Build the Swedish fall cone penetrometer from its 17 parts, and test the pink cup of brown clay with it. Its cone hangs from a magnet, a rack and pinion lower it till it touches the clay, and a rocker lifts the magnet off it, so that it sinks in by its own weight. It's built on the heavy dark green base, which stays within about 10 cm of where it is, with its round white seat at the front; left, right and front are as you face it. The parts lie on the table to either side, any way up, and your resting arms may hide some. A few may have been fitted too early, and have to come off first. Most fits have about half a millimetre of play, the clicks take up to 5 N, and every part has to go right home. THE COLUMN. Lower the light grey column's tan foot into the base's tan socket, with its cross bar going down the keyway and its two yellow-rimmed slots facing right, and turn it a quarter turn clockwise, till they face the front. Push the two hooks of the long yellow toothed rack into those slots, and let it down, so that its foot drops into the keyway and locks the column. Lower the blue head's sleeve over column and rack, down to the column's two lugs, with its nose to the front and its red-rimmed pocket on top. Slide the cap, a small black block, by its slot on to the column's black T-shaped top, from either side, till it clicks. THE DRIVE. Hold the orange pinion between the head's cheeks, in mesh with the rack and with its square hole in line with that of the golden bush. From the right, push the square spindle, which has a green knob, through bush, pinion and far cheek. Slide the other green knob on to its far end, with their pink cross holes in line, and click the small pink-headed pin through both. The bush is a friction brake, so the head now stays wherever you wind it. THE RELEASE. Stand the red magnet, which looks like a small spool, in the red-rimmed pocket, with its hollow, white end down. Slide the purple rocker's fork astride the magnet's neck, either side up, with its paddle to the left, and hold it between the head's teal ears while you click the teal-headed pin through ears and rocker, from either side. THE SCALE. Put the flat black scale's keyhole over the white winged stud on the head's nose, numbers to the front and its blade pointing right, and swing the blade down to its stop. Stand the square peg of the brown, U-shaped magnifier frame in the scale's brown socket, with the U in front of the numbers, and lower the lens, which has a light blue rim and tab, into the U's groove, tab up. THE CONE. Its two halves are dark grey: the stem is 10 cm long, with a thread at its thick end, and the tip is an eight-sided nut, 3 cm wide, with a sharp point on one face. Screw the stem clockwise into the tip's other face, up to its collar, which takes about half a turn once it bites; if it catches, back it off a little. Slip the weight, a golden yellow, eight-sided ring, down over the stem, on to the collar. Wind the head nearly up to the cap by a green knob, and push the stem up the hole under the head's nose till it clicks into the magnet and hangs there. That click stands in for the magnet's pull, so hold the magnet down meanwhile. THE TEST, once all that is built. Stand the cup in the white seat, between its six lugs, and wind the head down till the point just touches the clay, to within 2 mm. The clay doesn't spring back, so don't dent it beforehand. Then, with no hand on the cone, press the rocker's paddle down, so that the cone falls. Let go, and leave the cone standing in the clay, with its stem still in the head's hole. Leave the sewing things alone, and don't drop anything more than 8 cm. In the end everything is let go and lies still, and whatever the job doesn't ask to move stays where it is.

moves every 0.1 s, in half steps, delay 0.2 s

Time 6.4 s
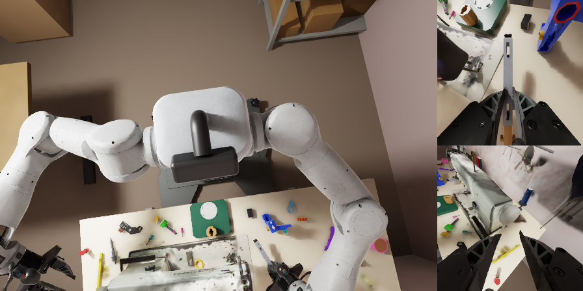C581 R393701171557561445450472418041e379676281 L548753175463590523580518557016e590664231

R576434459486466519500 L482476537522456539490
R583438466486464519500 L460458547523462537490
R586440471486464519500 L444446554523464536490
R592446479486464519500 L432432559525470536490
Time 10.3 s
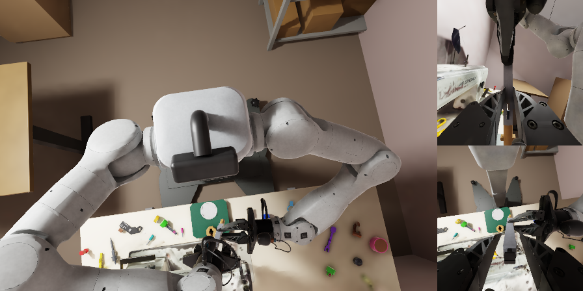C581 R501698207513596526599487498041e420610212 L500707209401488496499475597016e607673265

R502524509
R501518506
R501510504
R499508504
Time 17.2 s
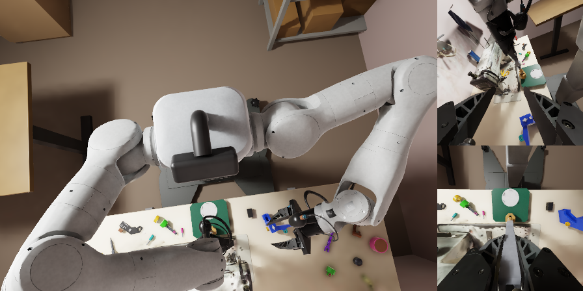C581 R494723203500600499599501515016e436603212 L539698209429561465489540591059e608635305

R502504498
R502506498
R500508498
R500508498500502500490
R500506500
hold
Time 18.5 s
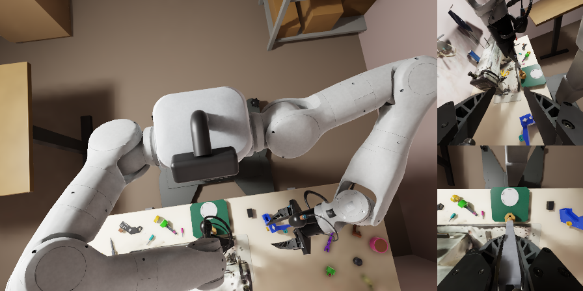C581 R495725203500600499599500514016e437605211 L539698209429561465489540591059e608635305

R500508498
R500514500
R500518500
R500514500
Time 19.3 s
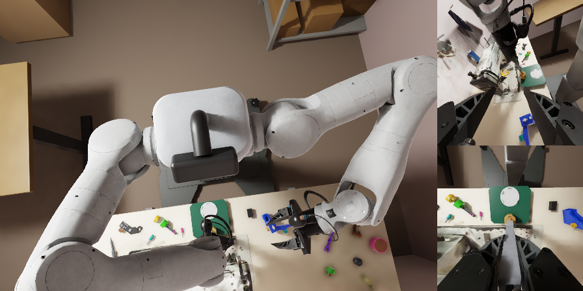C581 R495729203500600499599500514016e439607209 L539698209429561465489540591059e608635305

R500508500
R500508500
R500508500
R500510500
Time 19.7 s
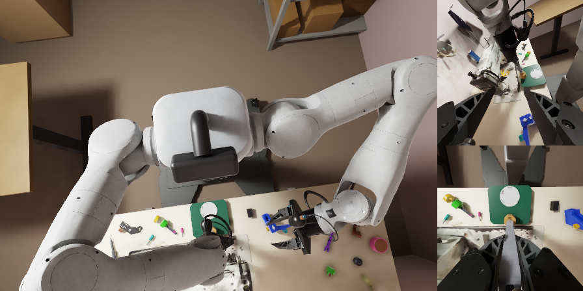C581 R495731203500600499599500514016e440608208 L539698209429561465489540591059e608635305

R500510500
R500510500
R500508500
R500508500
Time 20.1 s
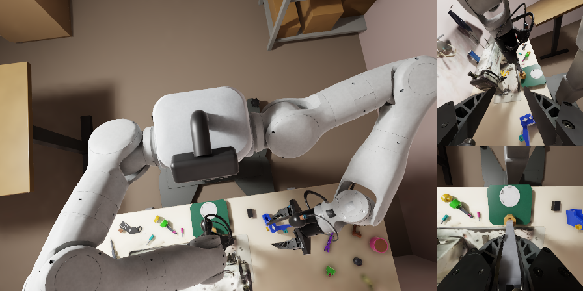C581 R495733203500600499599500514016e440609207 L539698209429561465489540591059e608635305

R500510500
R500510500
R500508500
R500506500
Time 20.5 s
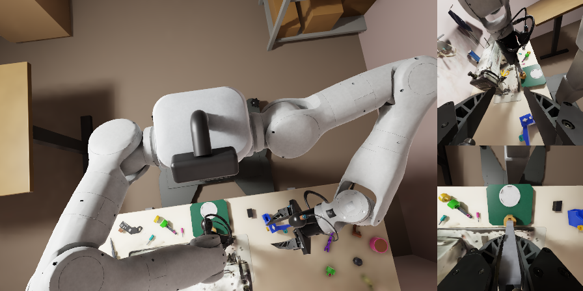C581 R495735203500600499599500514016e441610207 L539698209429561465489540591059e608635305

R500506500
R500504500
hold
hold
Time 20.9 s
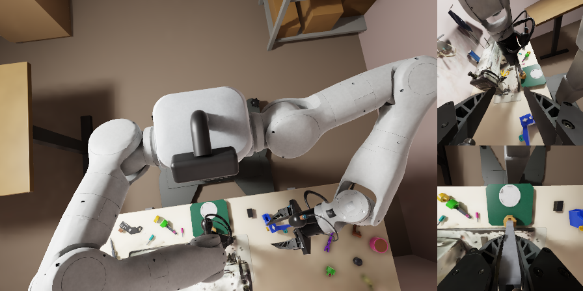C581 R495736203500600499599500514016e441611206 L539698209429561465489540591059e608635305

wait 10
R500502500500510498490
R500500500500520500490
R500500500500538500490
R500500500500552498490
R500500500500560498490
R500500500500564498490
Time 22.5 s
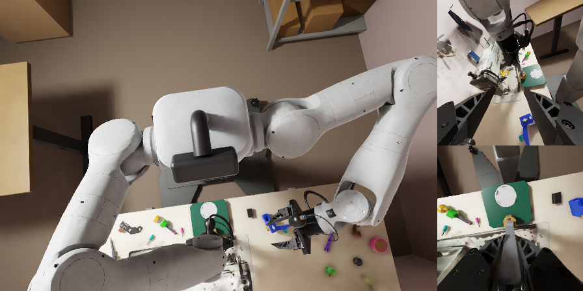C581 R495736202500600499600500493016e440612206 L539698209429561465489540591059e608635305

R500500500500564498490
R502500502500564498490
R502500502500564500490
R502500500500564500490
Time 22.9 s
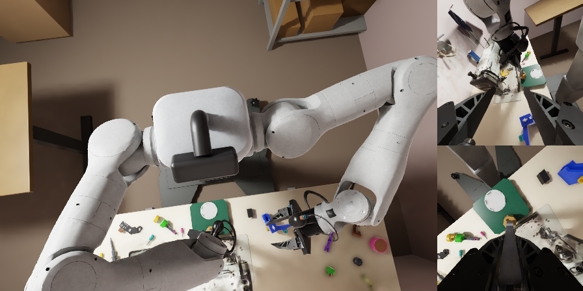C581 R495736202501600499585499448016e436615204 L539698209429561465489540591059e608635305

R502500500500564498490
R502500500500566498490
R502500502500562498490
R504500503500556498490e481526494
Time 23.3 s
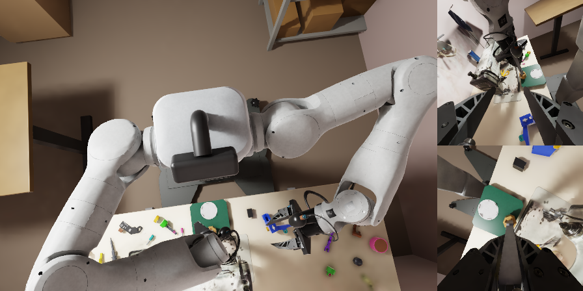C581 R495736202500600499551499414016e431621202 L539698209429561465489540591059e608635305

R504500501500540498490e498502500
R502500500500526498490
R502500500500512498490
Re506492501
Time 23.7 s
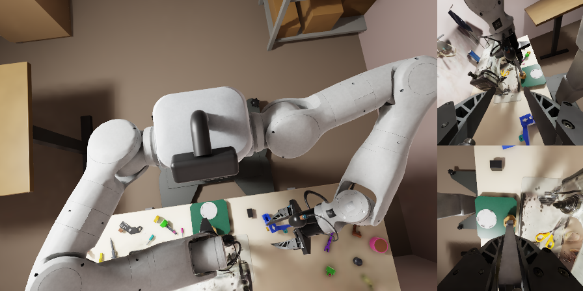C581 R495736202501600499517499401016e427627201 L539698209429561465489540591059e608635305

Re508488502
hold
hold
hold
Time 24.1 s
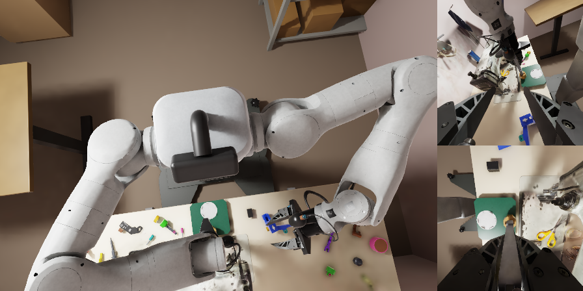C581 R495736202501600499514499401016e427626201 L539698209429561465489540591059e608635305

hold
R502500500500500500518
R500500500500500500518
R500500500500500500514e521468506
Re529458510
R493492494
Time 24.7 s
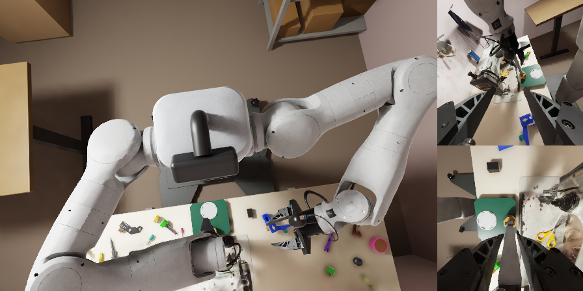C581 R495736203502600499514499401031e428626201 L539698209429561465489540591059e608635305

R498486500
R502466500e519438525
R502448500e523418537
R497430493
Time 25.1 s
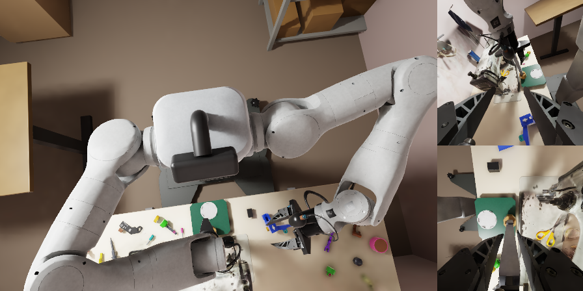C581 R495735202501600499514499401032e430621203 L539698209429561465489540591059e608635305

R497420495
R491420496496498499500e497416563
R483424494494494499500e501412574
R447444489492484500500
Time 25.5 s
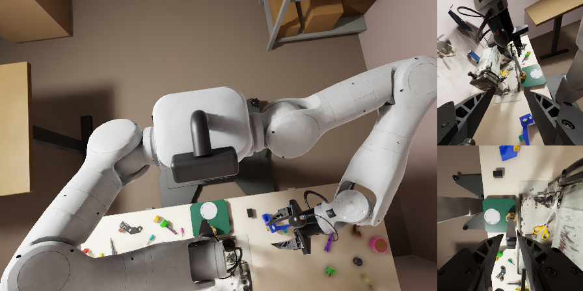C581 R494720203501600500514500401032e429607211 L539698209429561465489540591059e608635305

R423460486488476499500
R401476494487470501500e434460582
R393482494487466503500e432464592
R385484494489466506500
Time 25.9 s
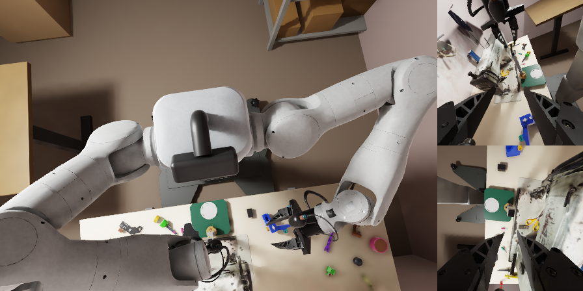C581 R483710201501600493529493405032e421597224 L539698209429561465489540591059e608635305

R386484497489466504500
R386484499489466506500
R386484499489468506500
R389490495489468506500
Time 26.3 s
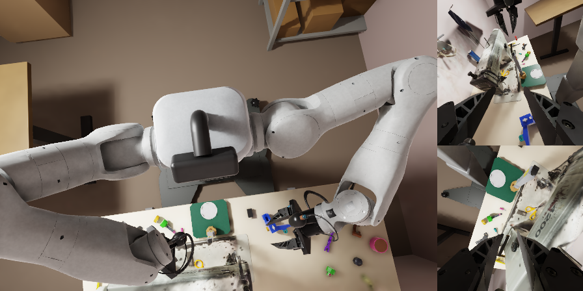C581 R461707198501598482555485418032e406594242 L539698209429561465489540591059e608635305

R391498493489470506500
R399522487491474506500
R406542478491476506500
R411560475494476507500
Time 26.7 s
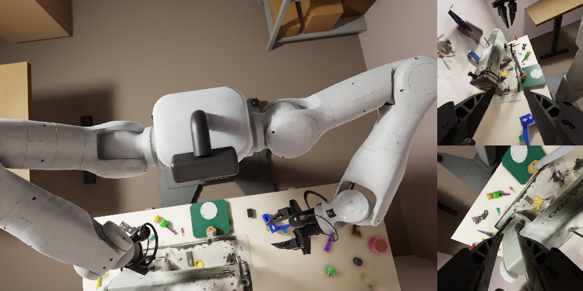C581 R440706195501596472576481438032e395596260 L539698209429561465489540591059e608635305

R410568471494478509500
R410574471496480509500
R410574473496480509500
R408574472496478511500
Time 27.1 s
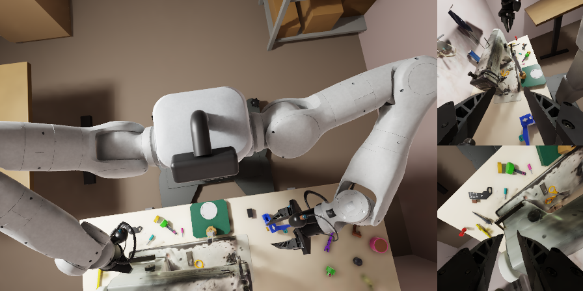C581 R425716187502593463587480455032e393599259 L539698209429561465489540591059e608635305

R406574472496478511500
R404574472496480511500
R402574471495480513500
R402572471495480515500
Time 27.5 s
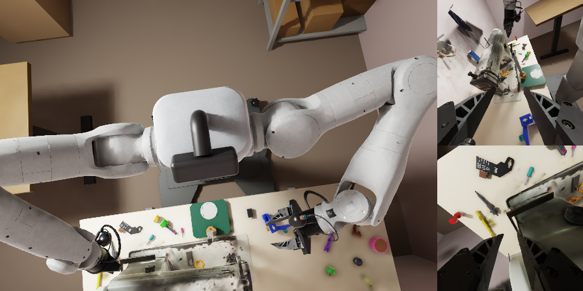C581 R408733177504590456596485477032e387609249 L539698209429561465489540591059e608635305

R404570470495482515500
R420564471497486514500
R436558474498490510500
R461538484501496506500
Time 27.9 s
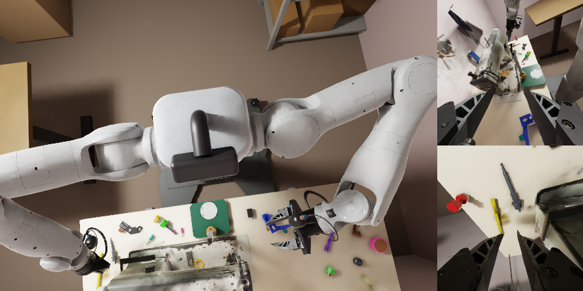C581 R394746169504587450599492493032e383620243 L539698209429561465489540591059e608635305

R475524493
R486508497
R487502503
R489498506
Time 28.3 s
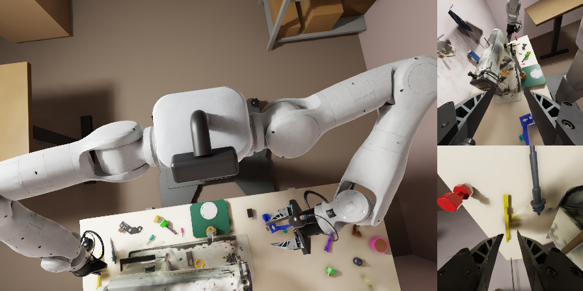C581 R387754164503585448600496499032e380631242 L539698209429561465489540591059e608635305

R488498508
R488498508
R488498508
R491496502
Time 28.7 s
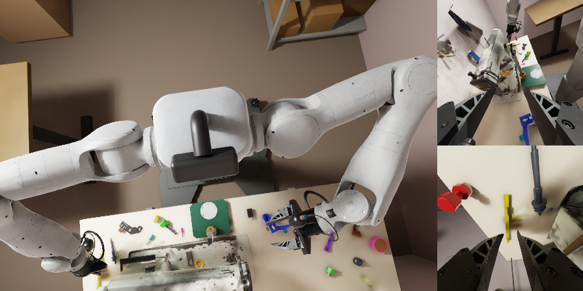C581 R387755164503586448600496498032e379631241 L539698209429561465489540591059e608635305

R496498501
hold
hold
hold
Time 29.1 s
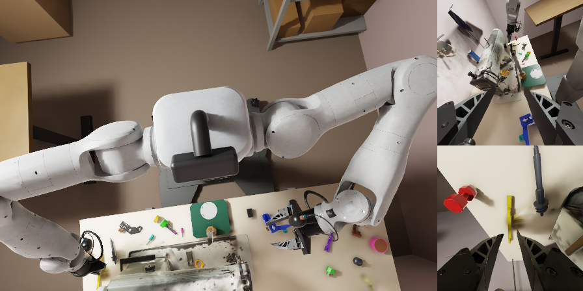C581 R386755165502586450600497498032e379631241 L539698209429561465489540591059e608635305

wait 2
R500504498
R499510494
R501520488500500502500
R499526485
R501528486
R499528485
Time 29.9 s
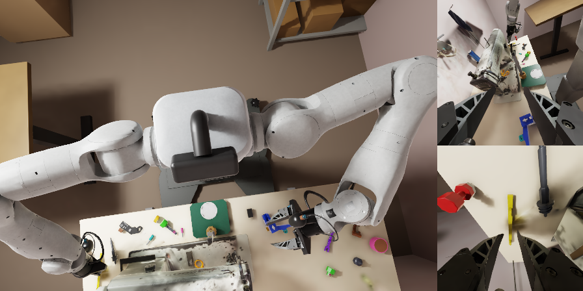C581 R385757163501587450600498498032e379634241 L539698209429561465489540591059e608635305

R499522487
R500516492
R501510496
R501506496
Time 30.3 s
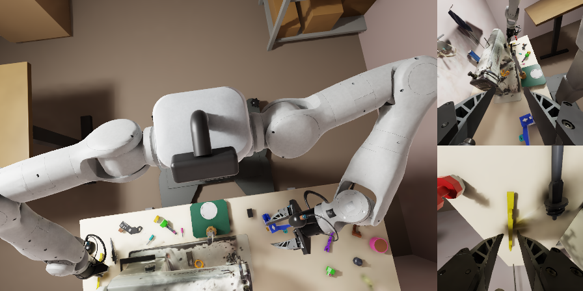C581 R385762161501587450600498497032e379639239 L539698209429561465489540591059e608635305

hold
hold
R500500498500500502468
R500498498500500502468
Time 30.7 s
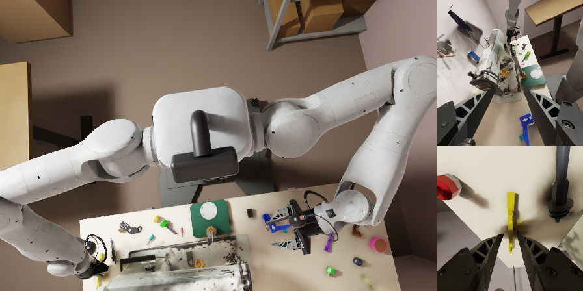C581 R385763160501587450600498497032e379640238 L539698209429561465489540591059e608635305

R502500500500500500482
R502500500500500500494
R502502502500500500494
R500502502500500500494
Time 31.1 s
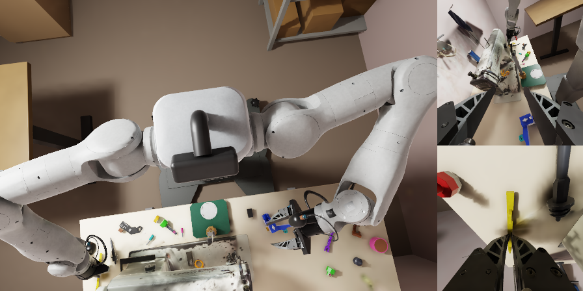C581 R385763160500586450600498497007e379640238 L539698209429561465489540591059e609635304

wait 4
R500494502 L494500499493508494473
R500490502 L489500496486516491473
R504472503 L475494491471532482483
R504456503500500498494 L468494487458544475500
R514434513501504494494 L461492484451554471500
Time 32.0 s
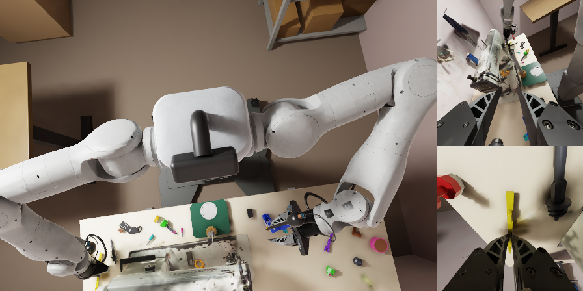C581 R385762160500587450600498497007e379640239 L538699209429562465495545589035e609635304

R522422523504506493494 L457492483449558471500
R531412537506508489494 L457490483449560471500
R537410549507510487494 L459490481448560473500
R539410555507510485494 L459490479448562473500
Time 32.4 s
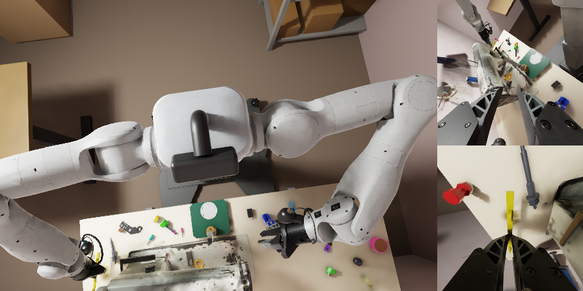C581 R389749165502588452600494493007e381626243 L531698206431566471542569559032e612643295

R541412556509512486494 L457490479450562475500
R539410555509512488494 L457488479450562477500
R541410556509510488494 L457488481450562477500
R541410556509512486494 L457488481452564478500
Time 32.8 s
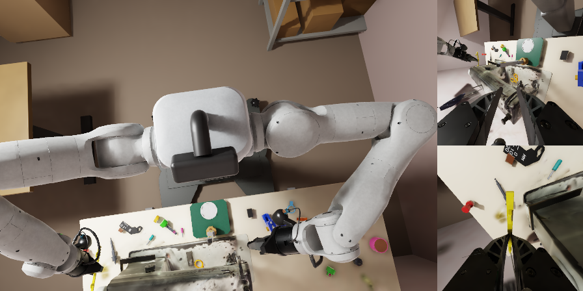C581 R397731176508590458597484484007e389607250 L523697203433571477572570506032e613651282

R542410554509512486494 L457486481451564480500e483556425
R549418549511514486494 L456468485453564482500e490494432
R556428543513516484494 L454454494456564485500
R578446529516520481494 L465426493451566480500e491376447
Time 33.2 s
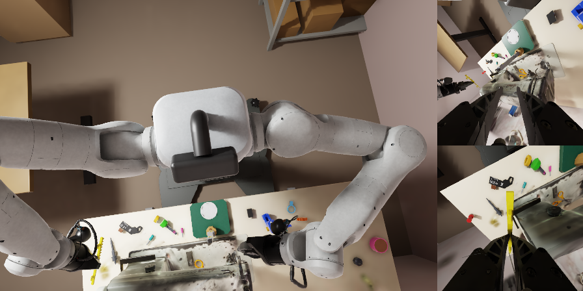C581 R404715186514592463594476476007e399593261 L517696200436574480573551455032e612658270

R590462517521524478494 L465402493444572476500e483380445
R604474512525524477494 L462404494446570476500e477400446
R607480508527524477494 L462418496453562480500e472420449
R610484511531524480494 L462464494472536488500
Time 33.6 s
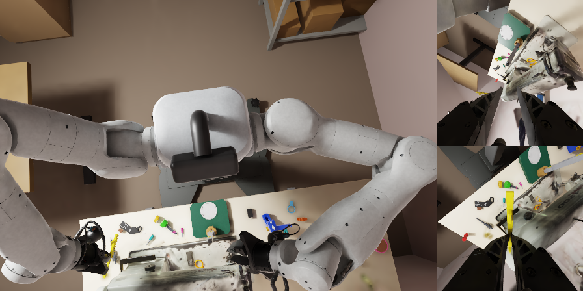C581 R422703193524593473582466454007e412585265 L507684200436576487546525415032e610644259

R608484510533524480494 L465502493487516495500
R607482508532524482494 L474518497496506497500
R605482506532526484494 L482520496e490478488
R607484506534524485494 L490514500e492472498
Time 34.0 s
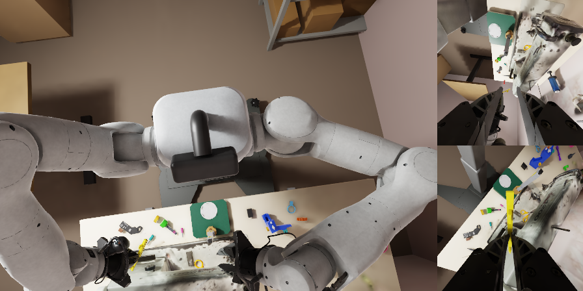C581 R443700195535593487566466434007e423581258 L501677199438578488526506404032e606635252

R607484508536524485494e538502463 L500504498
R607484508535522487494e521506468
R611480507535522487494
R605482506535520491494 Le497476505
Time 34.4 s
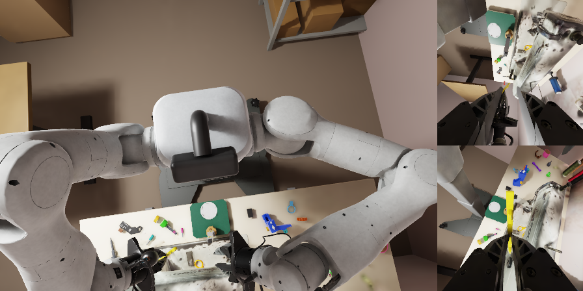C581 R467695197546589503544480412007e437580249 L499680199439578488526506404032e604631250

R597484506534518493494 Le496472507
R573488505526514495494
R549492502517508497494
R524496501507502497494e494506489
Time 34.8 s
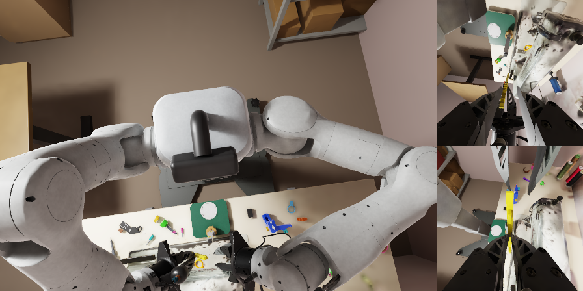C581 R486692198553583516530499404007e440581243 L499680199439578488526506403032e604629251

R508500500e493502496 Le497482505
Le497484505
hold
hold
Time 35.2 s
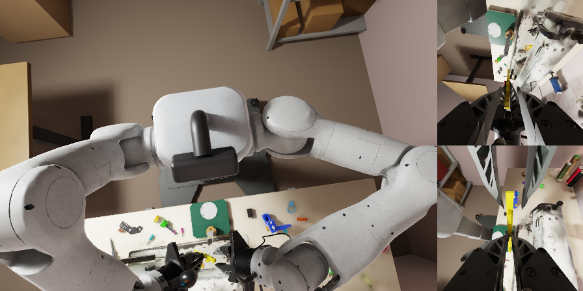C581 R492691198555581520526505404007e440582240 L499680199439578488525506403032e604628251

hold
L494504499
L490508498500502498500
L484516499
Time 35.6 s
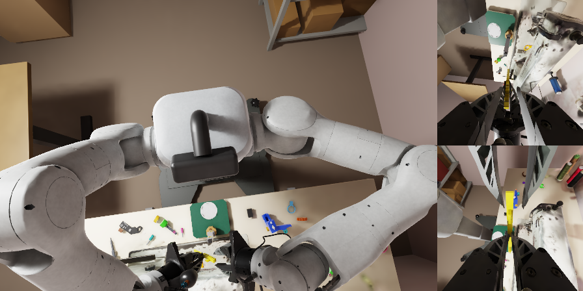C581 R492691198555581520527505404007e440582240 L499680199439578488526506403032e603627251

L478524497498502498500
L478528499e483478482
L479528502e481476484
L487520501
